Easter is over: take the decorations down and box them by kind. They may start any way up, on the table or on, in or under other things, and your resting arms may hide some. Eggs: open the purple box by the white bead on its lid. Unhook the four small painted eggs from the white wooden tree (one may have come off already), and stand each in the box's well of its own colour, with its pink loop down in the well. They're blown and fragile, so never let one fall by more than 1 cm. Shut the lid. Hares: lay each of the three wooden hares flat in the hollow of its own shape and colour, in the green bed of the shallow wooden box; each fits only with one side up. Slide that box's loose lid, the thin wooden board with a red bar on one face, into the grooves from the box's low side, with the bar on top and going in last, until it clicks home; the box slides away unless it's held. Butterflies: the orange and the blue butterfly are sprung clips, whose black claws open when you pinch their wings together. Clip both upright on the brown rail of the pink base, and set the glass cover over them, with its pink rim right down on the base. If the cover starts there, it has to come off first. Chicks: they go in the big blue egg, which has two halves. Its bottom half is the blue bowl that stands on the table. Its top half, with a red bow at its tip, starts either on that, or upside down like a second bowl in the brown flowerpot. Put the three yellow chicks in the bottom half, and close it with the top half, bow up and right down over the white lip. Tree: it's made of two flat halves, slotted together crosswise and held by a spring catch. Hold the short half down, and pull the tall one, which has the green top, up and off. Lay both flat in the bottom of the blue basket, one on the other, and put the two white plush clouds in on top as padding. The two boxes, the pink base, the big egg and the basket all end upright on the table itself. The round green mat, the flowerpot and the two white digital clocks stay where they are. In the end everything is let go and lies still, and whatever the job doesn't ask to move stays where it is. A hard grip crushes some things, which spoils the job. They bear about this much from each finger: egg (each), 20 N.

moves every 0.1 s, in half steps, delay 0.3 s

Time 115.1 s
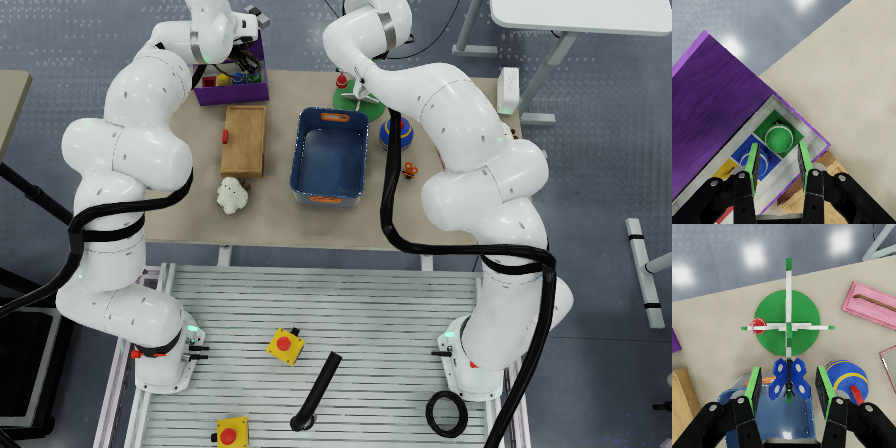C567 R518731470507596526597500476061e562671344 L437764489517597520576500436044e404675362

hold
R500500500499500498460
R500500500499500498460
R500500500500500500460
R501502502500500500460
R500502500500500500462
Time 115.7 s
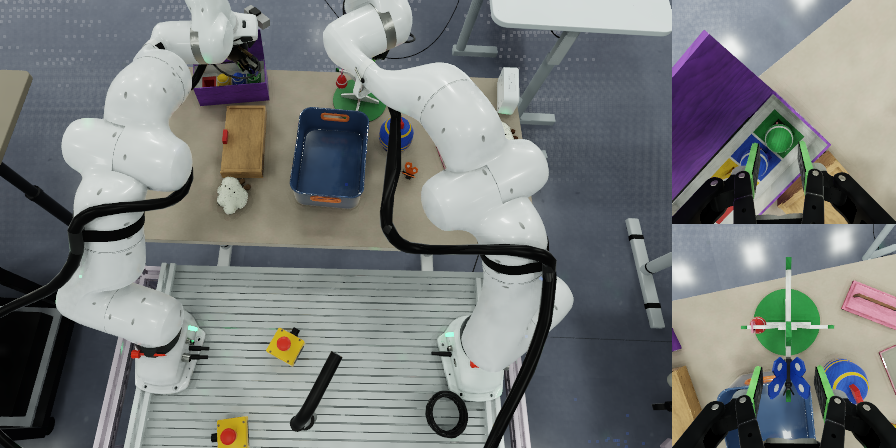C567 R518731469507596526597500476054e562671344 L437764489517597520576500436044e404675362

R500502500500500500472
R500502500500500500482
R500500500500500500492
R500500500500500500494
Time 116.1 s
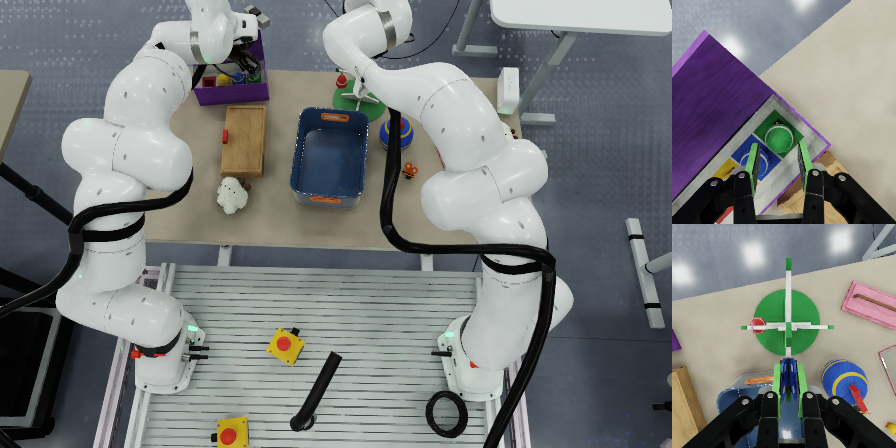C567 R518731470507596526597500476013e562671344 L437764489517597520576500436044e404675362

R500500500500500500494
R500480500500500500494
R500460500
R520450503497490500494
R539458507496478501494
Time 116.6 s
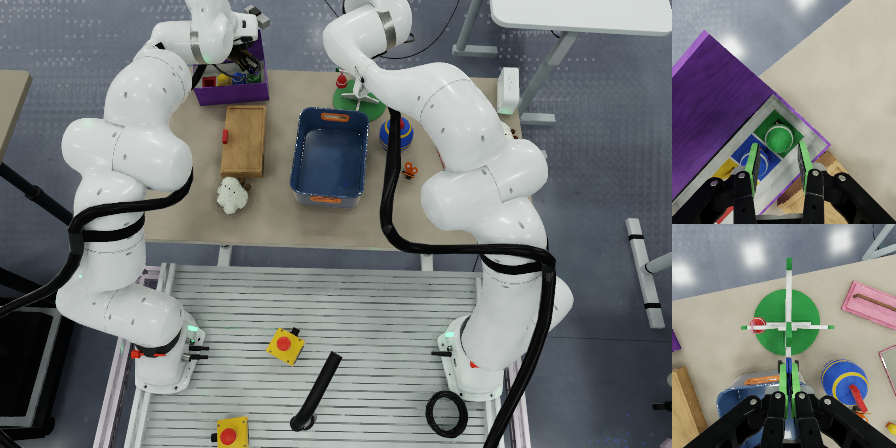C567 R518730470507596526597500476006e563671344 L437764489517597520576500436044e404675362

R571492518496466501494
R586516518496458501494
R589542518496454501494
R583548517497450502494
